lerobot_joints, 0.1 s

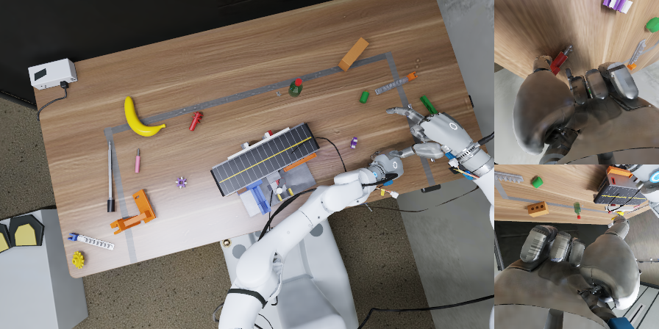R joints -85 -43 37 -117 -2 13 36, 462 -324 269, 24 55 -80, -97 19 -16, 95, tips -76 -113 229, -77 -227 226, -28 -145 132, -7 -147 129, 13 -153 122. L joints 9 -11 78 -58 61 -18 -21, 370 -355 24, 17 2 -99, 41 -91 5, 39, tips -69 143 219, -70 193 220, -33 152 123, -12 154 120, 8 159 113. Camera 404 98 1133, 10 -3 -99, -28 -96 0
{"right_j1.pos": -84.8, "right_j2.pos": -42.8, "right_j3.pos": 36.6, "right_j4.pos": -117.4, "right_j5.pos": -1.6, "right_j6.pos": 12.6, "right_j7.pos": 35.6, "right_grip.pos": 100, "right_thumb_x.pos": -75.7, "right_thumb_y.pos": -113.1, "right_thumb_z.pos": 228.9, "right_index_x.pos": -76.6, "right_index_y.pos": -227.2, "right_index_z.pos": 225.6, "right_middle_x.pos": -28.2, "right_middle_y.pos": -145.3, "right_middle_z.pos": 131.9, "right_ring_x.pos": -7.1, "right_ring_y.pos": -146.8, "right_ring_z.pos": 129.0, "right_little_x.pos": 12.7, "right_little_y.pos": -152.8, "right_little_z.pos": 121.9, "left_j1.pos": 9.3, "left_j2.pos": -11.0, "left_j3.pos": 78.4, "left_j4.pos": -57.8, "left_j5.pos": 60.7, "left_j6.pos": -17.5, "left_j7.pos": -20.6, "left_grip.pos": 41, "left_thumb_x.pos": -69.5, "left_thumb_y.pos": 143.0, "left_thumb_z.pos": 218.5, "left_index_x.pos": -70.0, "left_index_y.pos": 192.9, "left_index_z.pos": 220.2, "left_middle_x.pos": -32.6, "left_middle_y.pos": 151.7, "left_middle_z.pos": 122.6, "left_ring_x.pos": -11.7, "left_ring_y.pos": 153.7, "left_ring_z.pos": 120.4, "left_little_x.pos": 8.2, "left_little_y.pos": 159.4, "left_little_z.pos": 113.2}

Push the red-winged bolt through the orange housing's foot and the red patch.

{"right_j1.pos": -84.8, "right_j2.pos": -42.8, "right_j3.pos": 36.6, "right_j4.pos": -117.4, "right_j5.pos": -1.6, "right_j6.pos": 12.6, "right_j7.pos": 35.6, "right_grip.pos": 100, "right_thumb_x.pos": -75.8, "right_thumb_y.pos": -113.1, "right_thumb_z.pos": 228.9, "right_index_x.pos": -76.6, "right_index_y.pos": -227.4, "right_index_z.pos": 225.6, "right_middle_x.pos": -28.2, "right_middle_y.pos": -145.3, "right_middle_z.pos": 131.9, "right_ring_x.pos": -7.1, "right_ring_y.pos": -146.8, "right_ring_z.pos": 129.0, "right_little_x.pos": 12.7, "right_little_y.pos": -152.8, "right_little_z.pos": 121.9, "left_j1.pos": 9.4, "left_j2.pos": -11.8, "left_j3.pos": 78.9, "left_j4.pos": -55.5, "left_j5.pos": 61.0, "left_j6.pos": -18.0, "left_j7.pos": -19.1, "left_grip.pos": 44, "left_thumb_x.pos": -69.4, "left_thumb_y.pos": 143.1, "left_thumb_z.pos": 218.5, "left_index_x.pos": -69.8, "left_index_y.pos": 192.5, "left_index_z.pos": 220.1, "left_middle_x.pos": -32.7, "left_middle_y.pos": 151.8, "left_middle_z.pos": 122.5, "left_ring_x.pos": -11.7, "left_ring_y.pos": 153.7, "left_ring_z.pos": 120.4, "left_little_x.pos": 8.2, "left_little_y.pos": 159.4, "left_little_z.pos": 113.2}
